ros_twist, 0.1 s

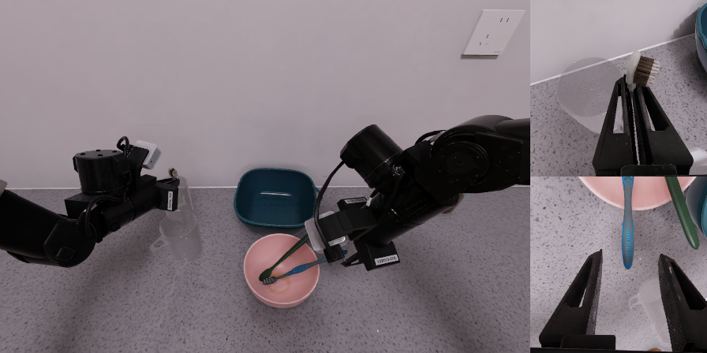R 346 -102 147, 22 24 -95, 93 23 28, 42. L 515 234 149, 89 -26 -38, -30 -95 -6, 6. Camera 114 36 495, 77 -1 -64, -1 -100 0

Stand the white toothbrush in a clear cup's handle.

right_twist: {linear: {x: 0.000, y: 0.000, z: 0.000}, angular: {x: 0.00, y: 0.00, z: 0.00}}
right_gripper: {position: 0.042}
left_twist: {linear: {x: 0.001, y: 0.002, z: -0.025}, angular: {x: 0.00, y: 0.00, z: 0.00}}
left_gripper: {position: 0.000}
